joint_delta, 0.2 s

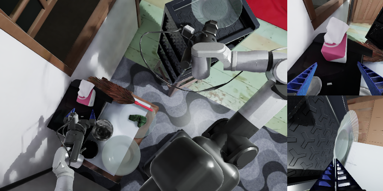R joints 37 -114 -43 -127 -52 93 -69, 362 -553 483, 40 -73 -56, 27 -48 83, 4. L joints -61 60 -89 -73 32 -15 45, 533 156 190, 59 -63 -50, -73 -69 0, 103. Camera 231 -25 1362, 11 -10 -99, -68 -73 0

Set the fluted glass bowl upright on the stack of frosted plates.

R493492494507498502494496 L500500500500500500500501
